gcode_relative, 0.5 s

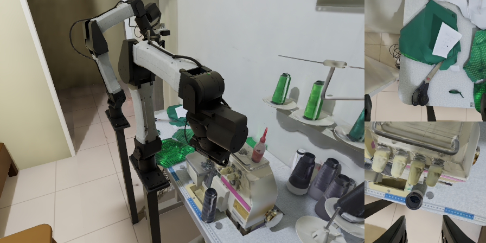R 130 -459 274, 45 8 -89, 23 -97 2, 34. L 278 269 396, 45 -1 -89, 2 -100 2, 98. Camera -180 -806 659, 42 75 -51, 87 -49 0

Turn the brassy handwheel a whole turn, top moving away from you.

T1 G91 G1 X-4.6 Y-95.2 Z-64.1 A16.4 B-10.3 C-11.4 S34.6
